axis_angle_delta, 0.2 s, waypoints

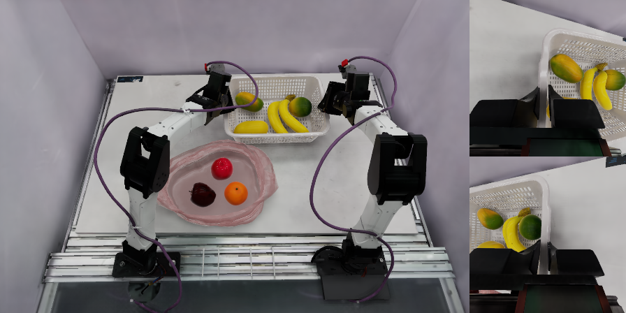R 502 -272 137, 77 23 -59, 5 -95 -30, 14. L 519 58 131, 77 -14 -62, 3 -96 26, 14. Camera -181 10 958, 51 3 -86, -1 -100 -3

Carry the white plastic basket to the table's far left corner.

right position: 1.0 6.6 0.0; rotation: -0.33 0.00 -0.94 1.7; gripper: 0.0
left position: 1.6 6.6 0.4; rotation: -0.39 -0.77 -0.50 2.2; gripper: 0.0
